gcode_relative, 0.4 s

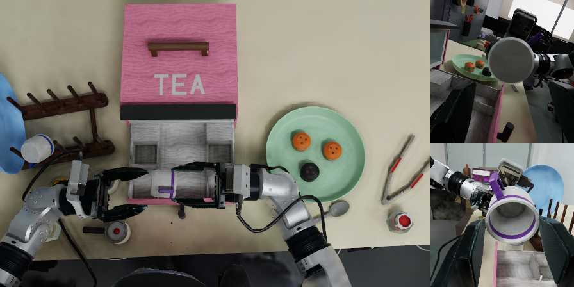R 243 14 139, -2 98 18, 100 1 6, 45. L 233 76 129, 13 -98 14, -94 -8 34, 62. Camera 93 -53 930, 27 1 -96, 4 -100 0

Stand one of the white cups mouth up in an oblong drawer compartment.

T1 G91 G1 X11.4 Y33.0 Z-2.0 A-22.0 B-9.5 C13.4 S0.0
T2 G91 G1 X5.1 Y59.9 Z13.9 A13.5 B-7.6 C21.1 S61.5
